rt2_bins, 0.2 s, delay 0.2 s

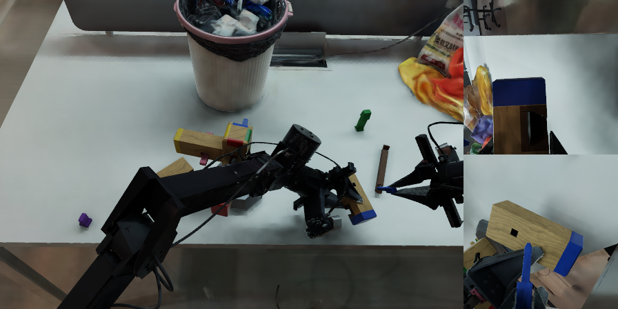R 356 -288 141, 21 62 -76, -70 -44 -56, 10. L 366 -226 66, -7 -88 -46, -2 47 -88, 32. Camera -2 12 716, 58 2 -81, 6 -100 2

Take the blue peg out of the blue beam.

0 127 123 124 108 109 136 255 130 130 131 133 150 145 204
